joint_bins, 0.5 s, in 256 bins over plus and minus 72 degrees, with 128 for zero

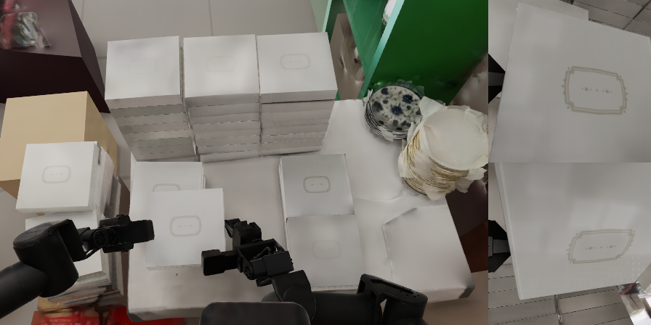R joints -34 -25 80 -132 55 73 48, 376 63 195, 63 44 -63, 70 1 71, 0. L joints -42 98 -62 -139 30 31 -23, 351 288 195, 41 -34 -85, -91 -21 -35, 0. Camera 43 5 1232, 44 3 -90, 5 -100 -1

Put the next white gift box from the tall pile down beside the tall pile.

153 104 127 112 130 114 110 0 153 127 129 105 133 143 165 1
